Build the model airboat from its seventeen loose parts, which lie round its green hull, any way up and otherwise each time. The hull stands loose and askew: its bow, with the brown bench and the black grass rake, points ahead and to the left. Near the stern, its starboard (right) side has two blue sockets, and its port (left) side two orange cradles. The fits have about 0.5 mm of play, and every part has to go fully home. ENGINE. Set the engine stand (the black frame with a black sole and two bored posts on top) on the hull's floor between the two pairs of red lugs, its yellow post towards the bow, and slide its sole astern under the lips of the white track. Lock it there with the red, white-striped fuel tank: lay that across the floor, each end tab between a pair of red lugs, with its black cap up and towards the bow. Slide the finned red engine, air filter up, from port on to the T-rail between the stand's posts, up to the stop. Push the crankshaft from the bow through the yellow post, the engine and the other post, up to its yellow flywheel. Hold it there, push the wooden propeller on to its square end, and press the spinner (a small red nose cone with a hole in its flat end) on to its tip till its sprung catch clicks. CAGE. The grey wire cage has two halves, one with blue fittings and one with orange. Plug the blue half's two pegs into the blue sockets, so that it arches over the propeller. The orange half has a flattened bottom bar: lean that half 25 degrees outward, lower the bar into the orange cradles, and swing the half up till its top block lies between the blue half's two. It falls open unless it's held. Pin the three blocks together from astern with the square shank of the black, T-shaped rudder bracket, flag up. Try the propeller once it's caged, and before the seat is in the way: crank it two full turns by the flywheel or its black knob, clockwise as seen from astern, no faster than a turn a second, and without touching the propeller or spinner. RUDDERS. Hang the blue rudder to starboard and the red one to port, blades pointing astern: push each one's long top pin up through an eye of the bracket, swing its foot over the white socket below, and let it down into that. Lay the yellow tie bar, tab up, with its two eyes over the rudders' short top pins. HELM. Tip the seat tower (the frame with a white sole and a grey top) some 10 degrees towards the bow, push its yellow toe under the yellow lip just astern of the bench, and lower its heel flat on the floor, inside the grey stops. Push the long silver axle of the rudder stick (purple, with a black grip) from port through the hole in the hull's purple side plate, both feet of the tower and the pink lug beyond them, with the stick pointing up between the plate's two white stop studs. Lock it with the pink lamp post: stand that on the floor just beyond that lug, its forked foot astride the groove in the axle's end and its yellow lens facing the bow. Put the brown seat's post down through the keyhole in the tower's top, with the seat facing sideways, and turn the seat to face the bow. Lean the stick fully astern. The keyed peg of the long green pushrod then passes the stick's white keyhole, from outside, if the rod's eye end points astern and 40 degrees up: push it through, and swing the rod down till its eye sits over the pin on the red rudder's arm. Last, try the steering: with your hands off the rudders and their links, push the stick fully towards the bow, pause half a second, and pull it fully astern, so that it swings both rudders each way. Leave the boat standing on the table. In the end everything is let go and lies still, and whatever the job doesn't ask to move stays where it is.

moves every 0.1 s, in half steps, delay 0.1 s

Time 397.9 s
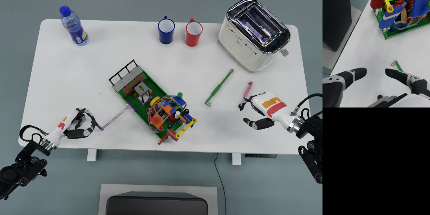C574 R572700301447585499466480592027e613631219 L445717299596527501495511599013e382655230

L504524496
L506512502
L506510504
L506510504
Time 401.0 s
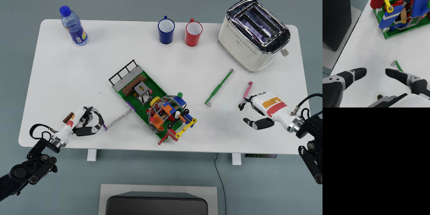C574 R572700301447585499466480592027e614632218 L449721303596527503494512599013e383663230

L490500490500498498491
L485502489502496496491
L488504491
L488506491504494496491
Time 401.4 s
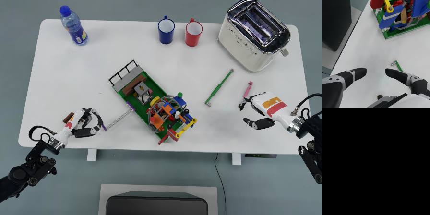C574 R572700301447585499466480592027e614632218 L449720301597524504494511599013e383664229

L486502491508494492491e495526476
L490506490504496492491e495528476
L491522484496496496491
L496516490
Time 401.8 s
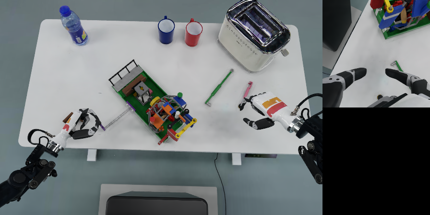C574 R572700301447585499466480592027e614632218 L447720300598519508491507599013e382667226

L496506498
L498504498
L498504498
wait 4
L498500502504498496491
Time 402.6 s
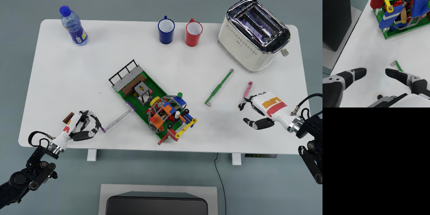C574 R572700301447585499466480592027e614632218 L447721300598519508490507599013e382668225

L500498504508494492491
L502502502504496494491
L502504498
Le500506492
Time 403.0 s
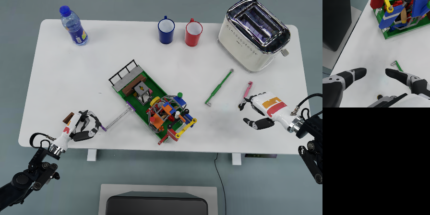C574 R572700301447585499466480592027e614632218 L447721300598515511488505599013e382670225

Le500506492
L500506496
L502504498
hold
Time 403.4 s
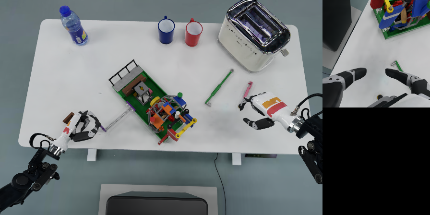C574 R572700301447585499466480592027e614632218 L446721300598515511488505599013e382670224

hold
hold
hold
hold
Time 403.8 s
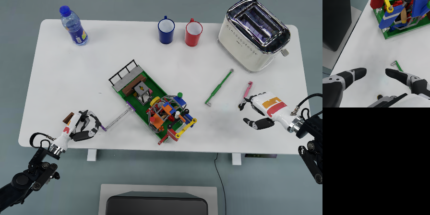C574 R572700301447585499466480592027e614632218 L447721301598515511488505599013e382670225

hold
L502500502
L502500504
L504500504
L506500506e502516490
L506500508e501518488
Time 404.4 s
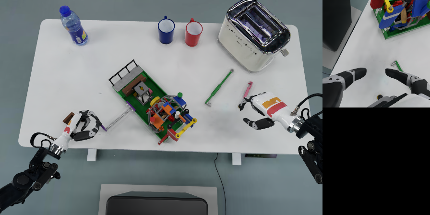C574 R572700301447585499466480592027e614632218 L447720301598515511488504599013e383671225

L504510500
L506508502
L506500506
L506500508
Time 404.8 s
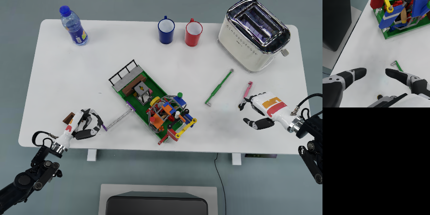C574 R572700301447585499466480592027e614632218 L449721302598515511488505599013e383674223

L508498508e504516492
L506498506e502516492
L502508496
L500506496
